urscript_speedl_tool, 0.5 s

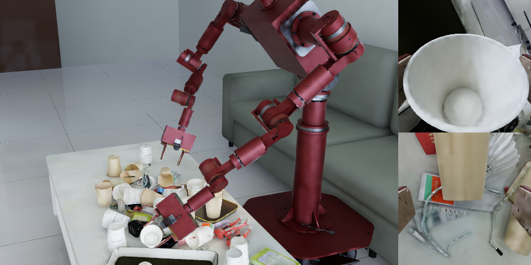R -131 851 1970, -34 88 -33, -92 -39 -8, 74. L -154 866 1370, -79 61 -12, -58 -66 49, 71. Camera 955, 0 34 94, 100 0 0

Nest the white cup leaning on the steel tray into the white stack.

speedl(in_tool([0.000, 0.000, 0.000, 0.00, 0.00, 0.00]), a=5) # right
rq_move(0) # right
speedl(in_tool([0.023, 0.024, -0.036, 0.00, 0.00, 0.00]), a=5) # left
rq_move(13) # left
